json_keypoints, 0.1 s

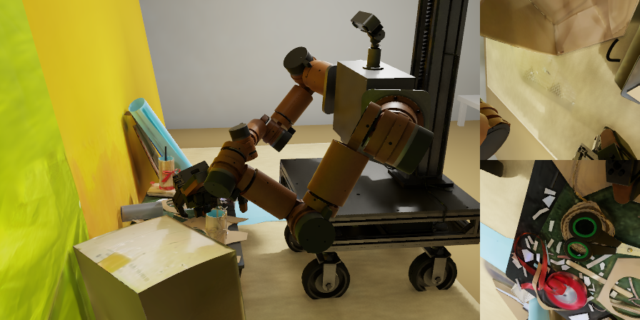R 549 -141 19, -9 -21 -97, -97 25 4, 59, tips -94 -71 151, -109 -131 149, -86 -152 151, -38 -90 42, -19 -109 35. L 447 224 184, -51 31 -80, 76 -27 -59, 151, tips -95 46 167, -181 205 114, -158 229 110, -37 91 42, -19 109 34. Camera 561 1713 911, -10 -93 -34, -99 10 0
{"right": {"points": [560.2, -115.9, 136.1, 587.9, -150.9, 17.8, 511.0, -131.0, 20.7], "thumb": [-94.2, -71.3, 151.2], "index": [-109.5, -130.6, 149.0], "middle": [-86.0, -151.6, 151.4], "ring": [-37.5, -90.3, 41.6], "little": [-18.6, -108.7, 35.4]}, "left": {"points": [507.2, 187.3, 280.2, 511.7, 201.2, 133.6, 381.3, 247.8, 233.6], "thumb": [-94.9, 46.4, 166.7], "index": [-181.4, 205.2, 114.3], "middle": [-157.7, 228.7, 109.7], "ring": [-37.1, 90.6, 42.1], "little": [-18.9, 109.4, 33.7]}}

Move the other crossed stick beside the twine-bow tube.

{"right": {"points": [567.8, -120.2, 136.2, 595.2, -155.2, 17.9, 518.9, -135.4, 20.7], "thumb": [-94.1, -72.1, 150.5], "index": [-109.6, -130.8, 149.4], "middle": [-86.5, -152.2, 151.4], "ring": [-37.3, -90.2, 42.0], "little": [-18.8, -109.0, 35.3]}, "left": {"points": [507.3, 187.4, 280.3, 511.5, 201.4, 134.0, 381.7, 247.9, 233.5], "thumb": [-94.4, 46.6, 166.6], "index": [-181.2, 205.0, 114.5], "middle": [-157.9, 228.6, 108.8], "ring": [-37.1, 90.6, 42.0], "little": [-18.9, 109.5, 34.1]}}
